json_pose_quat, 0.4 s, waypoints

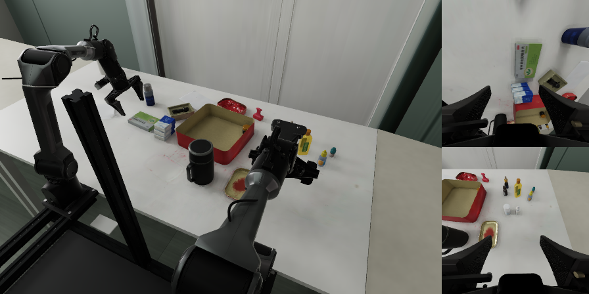R 228 -296 195, 64 0 -76, 0 -100 0, 97. L 367 335 125, 9 -22 -97, 99 -9 11, 98. Camera -285 -358 703, 67 32 -67, 43 -90 0
{"right": {"position": [0.228, -0.296, 0.195], "rotation": [0.000, 0.939, 0.001, 0.343], "gripper": 0.097}, "left": {"position": [0.367, 0.335, 0.125], "rotation": [0.113, 0.736, 0.667, -0.040], "gripper": 0.098}}

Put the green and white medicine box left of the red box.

{"done": true}
